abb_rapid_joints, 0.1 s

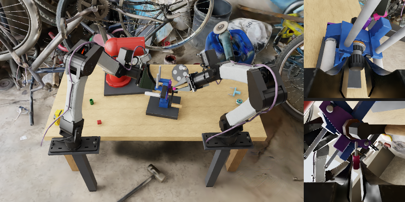R joints 18 69 35 -22 -39 87, 206 -119 589, 21 74 -64, -75 -29 -59, 12. L joints -32 118 61 23 74 9, 265 -26 545, -31 -94 -15, -88 23 41, 28. Camera -578 26 1402, 66 -3 -75, -4 -100 0
T_ROB_R: MoveAbsJ [18.3,68.5,35.0,-22.4,-39.4,86.7], vmax, fine, tool0;
T_ROB_R: g_MoveTo 12.2;
T_ROB_L: MoveAbsJ [-32.2,117.8,61.2,22.6,73.8,8.5], vmax, fine, tool0;
T_ROB_L: g_MoveTo 27.8;

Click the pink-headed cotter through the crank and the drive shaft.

T_ROB_R: MoveAbsJ [18.3,68.3,34.1,-21.8,-39.2,87.4], vmax, fine, tool0;
T_ROB_R: g_MoveTo 0.0;
T_ROB_L: MoveAbsJ [-32.5,118.0,61.2,22.7,73.9,9.0], vmax, fine, tool0;
T_ROB_L: g_MoveTo 0.0;
